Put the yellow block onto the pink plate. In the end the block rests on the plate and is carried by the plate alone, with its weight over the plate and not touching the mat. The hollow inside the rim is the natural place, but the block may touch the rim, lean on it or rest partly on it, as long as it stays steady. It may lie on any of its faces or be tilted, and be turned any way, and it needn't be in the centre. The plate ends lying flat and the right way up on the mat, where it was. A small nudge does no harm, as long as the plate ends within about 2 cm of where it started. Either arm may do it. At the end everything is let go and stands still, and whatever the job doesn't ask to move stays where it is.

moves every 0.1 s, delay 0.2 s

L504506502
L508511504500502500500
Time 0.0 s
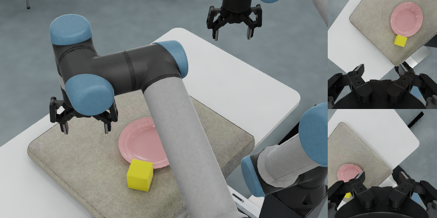C547 R549710509500600501600499505085 L457709423498600500600502503085

L518527509500504500500
L525538513500507499500
L534554517500508499500
L537560519499509499500
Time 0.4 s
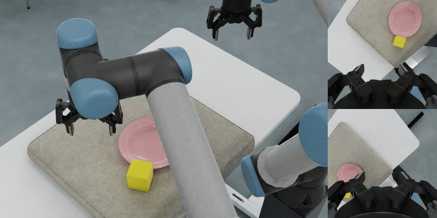C547 R549710509500600501600499505085 L462717427498600500600502499085

L538566519499509500500
L536567518499510500500
L531565515500509499500
L528562513500509499500
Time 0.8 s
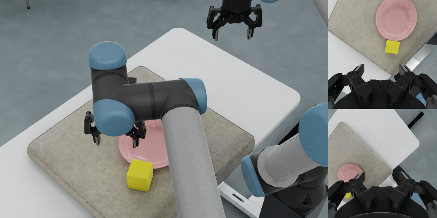C547 R549710509500600501600499505085 L473736433499600500599501489085

L521552509500507499500
L516544506499506500500
L509530503499503500500
L506521501
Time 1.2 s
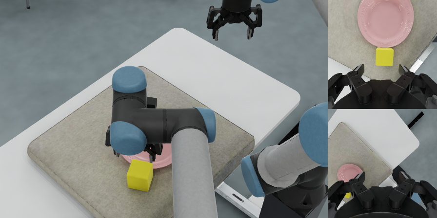C547 R549710509500600501600499505085 L483758439500600501598500478085

L503510499
L501506499
L500503499
L500503498
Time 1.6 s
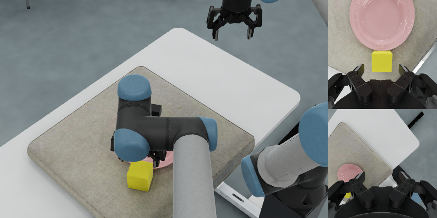C547 R549710509500600501600499505085 L484762439500600501597500477085

L500502498
L500502498
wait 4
L501505500500501500500
L501509500
L501520500
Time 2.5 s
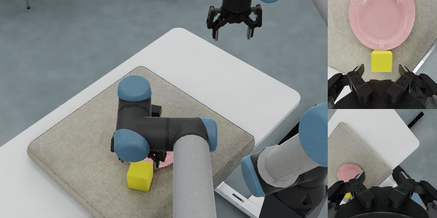C547 R549710509500600501600499505085 L484763439500600500597500477085

L500528500
L500531500
L500527500
L500518500
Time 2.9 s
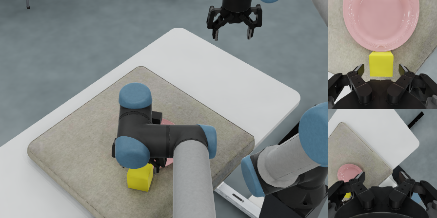C547 R549710509500600501600499505085 L485772439500600500597500476085

L500511500
L500505501500501500460
L500503501500501500460
L500502501500500500460
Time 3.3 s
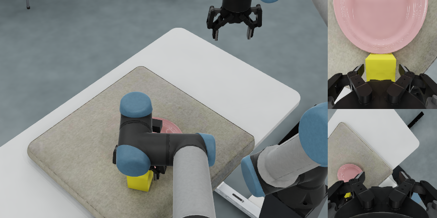C547 R549710509500600501600499505085 L485777439500600500597500476085

L500501500500500500460
L500501500500500500460
L500500500500500500460
L500500500500500500460
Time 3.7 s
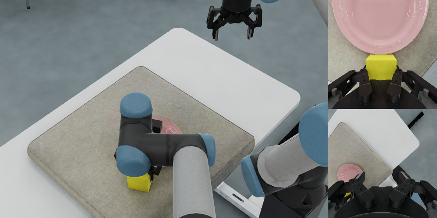C547 R549710509500600501600499505085 L485777439500600500597500475048

L500500500500500500460
L500494500
L500488500
L500471501
